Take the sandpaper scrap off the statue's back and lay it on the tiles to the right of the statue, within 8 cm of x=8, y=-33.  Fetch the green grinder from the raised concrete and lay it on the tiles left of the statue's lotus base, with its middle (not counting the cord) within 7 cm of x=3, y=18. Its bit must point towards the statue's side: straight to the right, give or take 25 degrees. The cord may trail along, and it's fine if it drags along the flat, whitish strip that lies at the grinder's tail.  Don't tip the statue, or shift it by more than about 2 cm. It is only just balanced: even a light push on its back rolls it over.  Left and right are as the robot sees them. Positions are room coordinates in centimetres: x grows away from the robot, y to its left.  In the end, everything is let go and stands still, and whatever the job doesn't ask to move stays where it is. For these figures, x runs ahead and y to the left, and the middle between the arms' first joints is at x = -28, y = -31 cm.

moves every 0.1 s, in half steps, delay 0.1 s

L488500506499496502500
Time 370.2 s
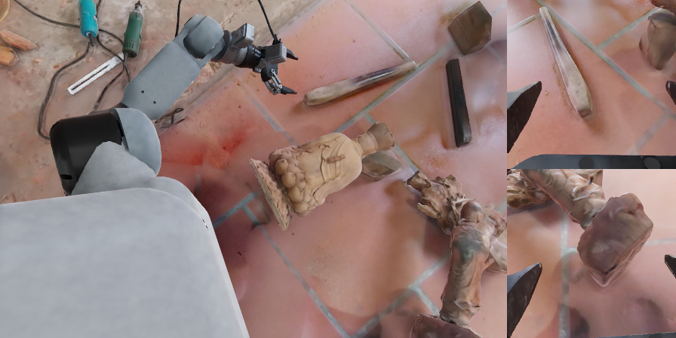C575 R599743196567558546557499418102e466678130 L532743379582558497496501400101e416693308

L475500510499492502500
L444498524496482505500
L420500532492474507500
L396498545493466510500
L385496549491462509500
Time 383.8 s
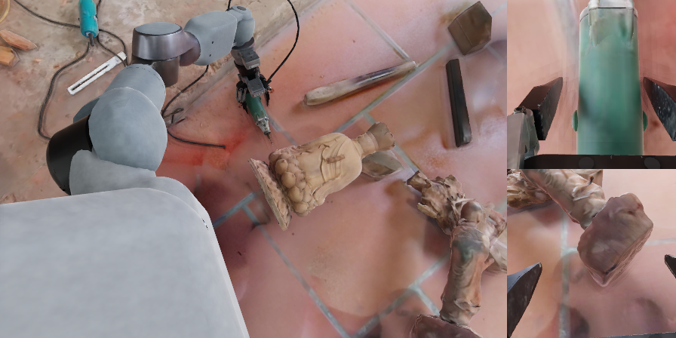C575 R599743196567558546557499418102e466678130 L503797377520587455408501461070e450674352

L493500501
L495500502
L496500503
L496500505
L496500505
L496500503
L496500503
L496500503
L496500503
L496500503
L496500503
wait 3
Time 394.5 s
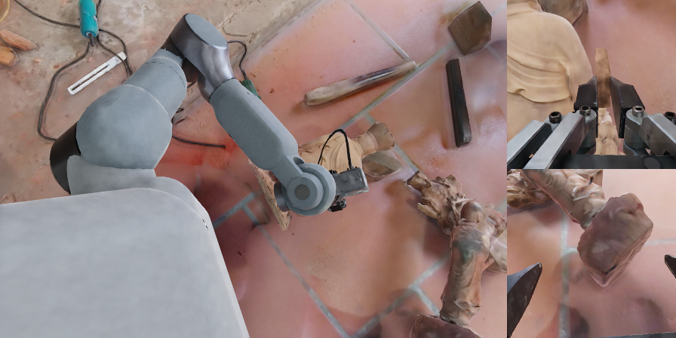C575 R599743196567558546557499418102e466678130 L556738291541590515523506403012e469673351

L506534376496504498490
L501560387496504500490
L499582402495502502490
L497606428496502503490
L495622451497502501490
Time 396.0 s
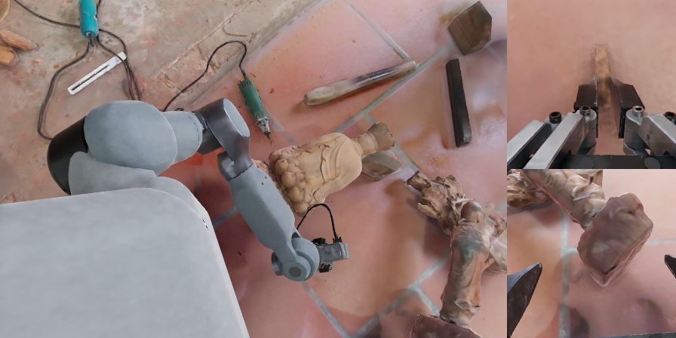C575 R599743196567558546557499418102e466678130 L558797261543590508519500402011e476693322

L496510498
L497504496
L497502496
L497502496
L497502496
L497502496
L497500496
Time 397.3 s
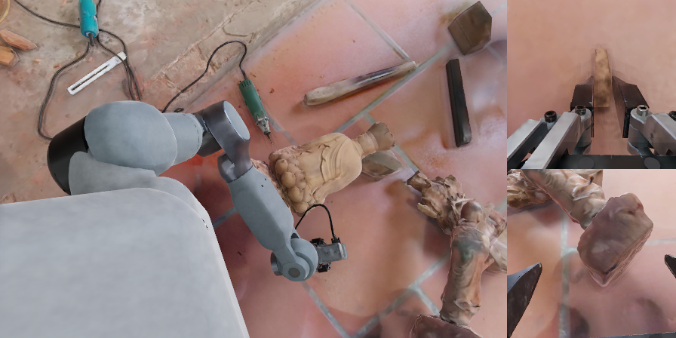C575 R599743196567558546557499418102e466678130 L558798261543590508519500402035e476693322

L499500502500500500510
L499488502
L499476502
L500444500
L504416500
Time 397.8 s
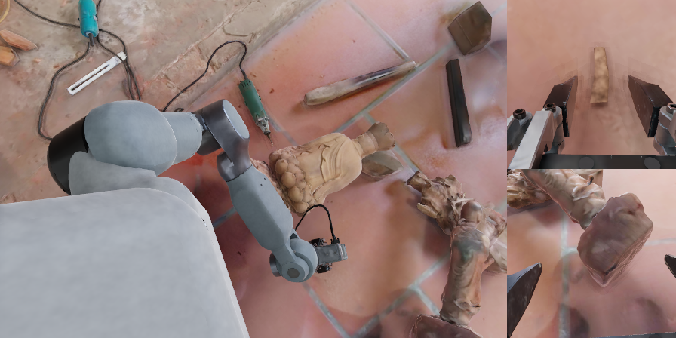C575 R599743196567558546557499418102e466678130 L556794261542590509519501402044e476693323

L511406496
L510412494e489496514
L505438498e486500506
L504460497
L499484502
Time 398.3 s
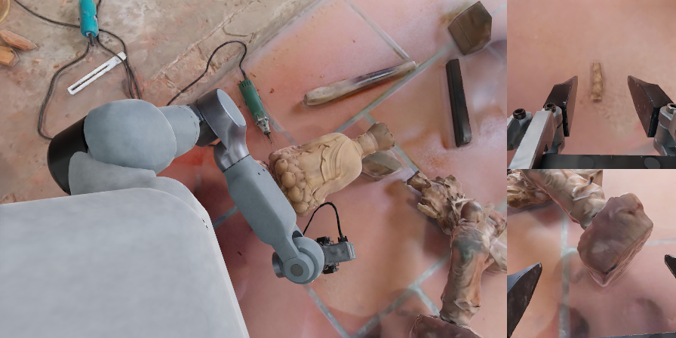C575 R599743196567558546557499418102e466678130 L557777261543590508519500402044e474691327

L502492501
L503498504
L503498504
L501498503
L501498503
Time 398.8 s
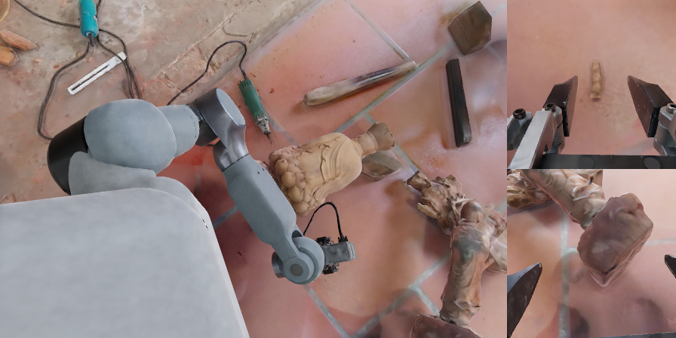C575 R599743196567558546557499418102e466678130 L557776260543590508519500402044e474691327

L503498504
L503498504
L503498504
L501498503
L501498503
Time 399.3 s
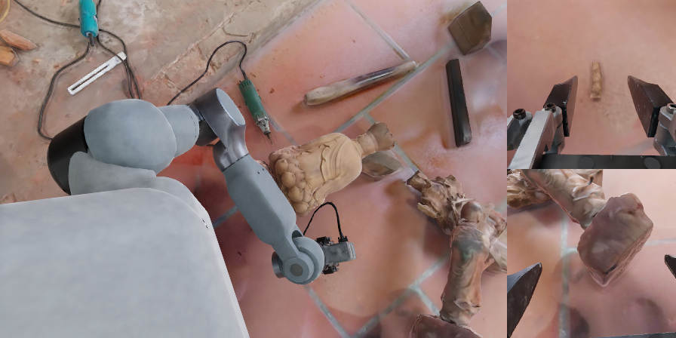C575 R599743196567558546557499418102e466678130 L557776260543590508519500402044e474691327

hold
L501498503
L501498503
hold
hold
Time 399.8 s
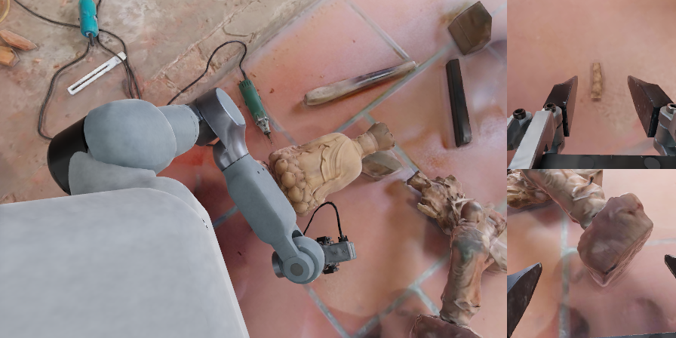C575 R599743196567558546557499418102e466678130 L557776260543590508519500402044e474691327

hold
hold
hold
hold
hold
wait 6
done
